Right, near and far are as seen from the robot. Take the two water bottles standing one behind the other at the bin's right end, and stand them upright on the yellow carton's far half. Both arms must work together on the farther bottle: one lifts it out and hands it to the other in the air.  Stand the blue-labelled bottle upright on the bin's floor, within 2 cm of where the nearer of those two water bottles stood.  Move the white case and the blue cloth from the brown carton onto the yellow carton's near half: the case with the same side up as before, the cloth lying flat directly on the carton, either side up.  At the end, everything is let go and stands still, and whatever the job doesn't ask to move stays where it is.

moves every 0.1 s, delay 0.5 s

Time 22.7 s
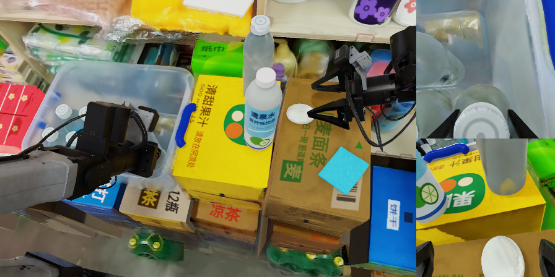C562 R543639339415549517529518594085 L453649319517584551595499468037

R500481510507500480500 L514444533510500496490
R500480511507500482500 L515431535513500495490
R498479511507500484500 L515424534514500495490
R498480510507501485500 L513422530514501495490
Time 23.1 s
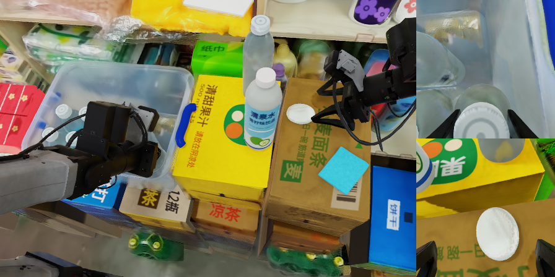C562 R544642338428568515533514593078 L452648319517586549595500469037

R497479510507501489500 L512438525513501495490
R497476511507501493500 L511438522512501496490
R496472512507500497500 L510435519510501497490
R495471513508500499500 L510427520510501496490
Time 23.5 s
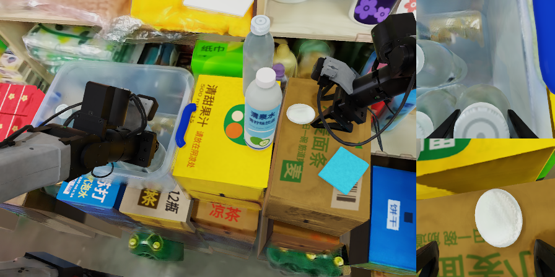C562 R545645337443581513535510593077 L453639322515587547595500470037

R493471513508499500500 L511434523513501495490
R493472511508499500500 L511431522513501495490
R493474510507499501500 L509431515510501496490
R495480507505499501500 L508427513509501496490
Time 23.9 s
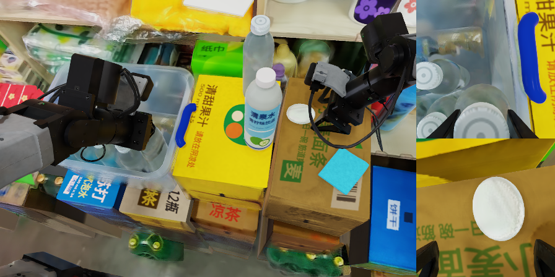C562 R546647336451586513536507593077 L453628323514588545595500470037

R498490504 L509436516511501496490
L509437516512501496490
R500503497 L508441512509501496490
R500503498 L507443511508501497490
